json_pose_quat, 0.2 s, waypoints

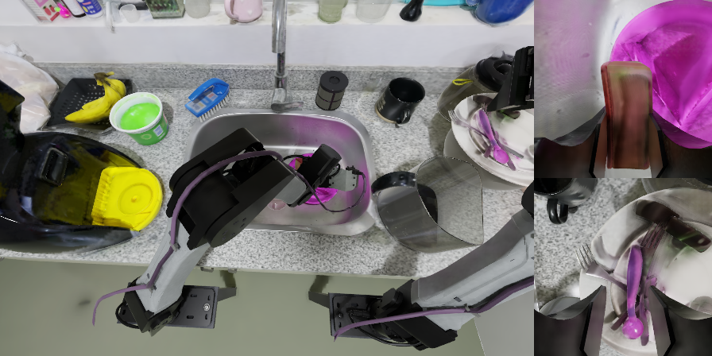R 421 -482 353, 54 -2 -84, 2 -100 3, 43. L 398 -119 94, 61 -45 -65, -75 -6 -66, 34. Camera 55 3 715, 43 4 -90, 5 -100 -2
{"right": {"position": [0.421, -0.482, 0.353], "rotation": [0.013, 0.959, 0.014, 0.283], "gripper": 0.043}, "left": {"position": [0.398, -0.119, 0.094], "rotation": [0.087, -0.602, 0.681, -0.407], "gripper": 0.034}}

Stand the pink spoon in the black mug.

{"right": {"position": [0.409, -0.474, 0.353], "rotation": [-0.014, 0.963, 0.030, 0.266], "gripper": 0.044}, "left": {"position": [0.398, -0.126, 0.068], "rotation": [0.104, -0.579, 0.675, -0.446], "gripper": 0.028}}
